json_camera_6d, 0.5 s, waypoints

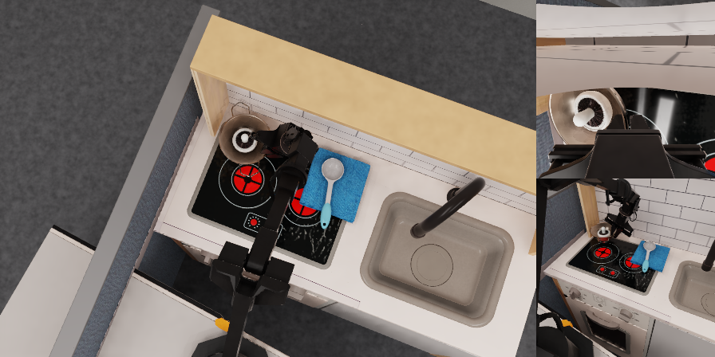R -1 -55 1264, -39 5 92, 85 41 33, 6. Camera 1270, 0 -21 -98
{"arm": {"position": [-0.001, -0.055, 1.264], "rotation": [0.366, -0.909, 0.200, 0.847, 0.414, 0.333], "gripper": 0.006}}

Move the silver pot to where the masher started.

{"arm": {"position": [-0.046, 0.026, 1.243], "rotation": [-0.155, -0.972, 0.178, 0.900, -0.065, 0.431], "gripper": 0.000}}
